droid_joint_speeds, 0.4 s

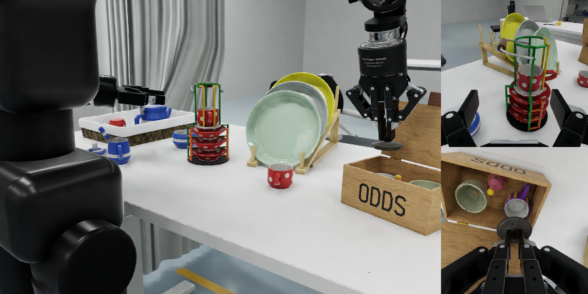R joints 88 -25 -64 50 -31 29 9, 443 -382 130, 23 -6 -97, 2 100 -6, 12. L joints -27 39 -4 -81 -49 -44 -18, 372 131 153, 76 -63 -13, -64 -77 0, 85. Camera -315 -654 304, 73 64 -26, 66 -75 0

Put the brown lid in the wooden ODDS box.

[-0.27, 0.14, 0.04, -0.30, 0.03, -0.01, 0.05, 1.00, 0.00, 0.00, 0.00, 0.00, 0.00, 0.00, 0.00, 0.03]
